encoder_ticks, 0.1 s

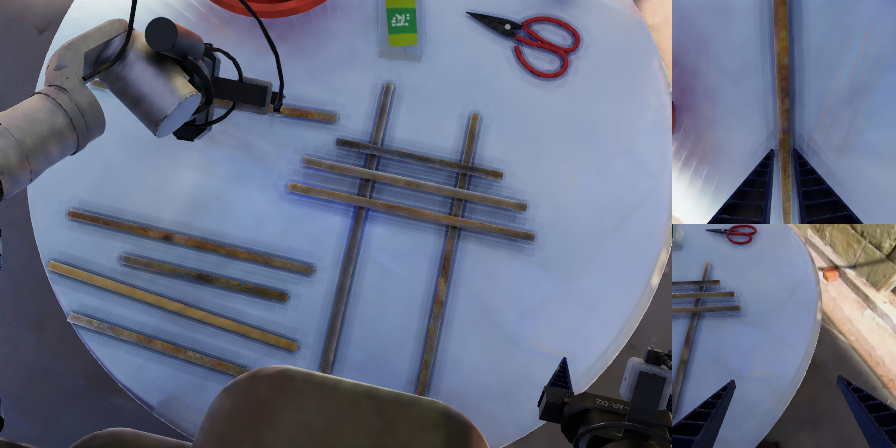R joints 42 -44 3 -145 -8 44 -57, 244 -315 131, 71 0 -71, 1 -100 0, 103. L joints -63 46 -77 -58 76 43 144, 508 241 19, 28 -12 -95, -96 -6 -28, 21. Camera 136 -15 1143, 21 5 -98, 21 -98 0
2530,1547,2085,403,1952,2543,1400,103,1328,2566,1175,1388,2912,2532,3688,21

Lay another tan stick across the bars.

2530,1547,2085,403,1952,2543,1400,103,1329,2560,1175,1401,2916,2530,3697,21
